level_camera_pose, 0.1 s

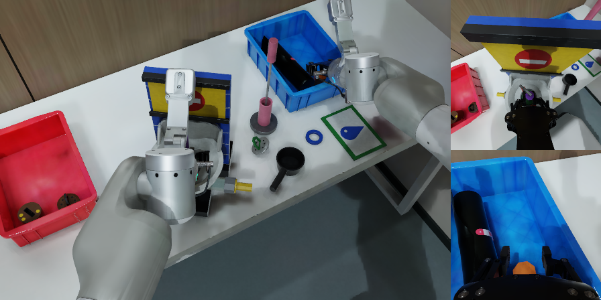R 230 773 770, -8 63 77, 99 -5 15, 39. L -68 679 456, -2 74 67, 100 0 3, 16. Camera 830, 0 83 56, 100 0 0
R557693443492563577599495515039 L483670364498574567600500503016

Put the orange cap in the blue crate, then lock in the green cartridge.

L483670364515574566597500478000
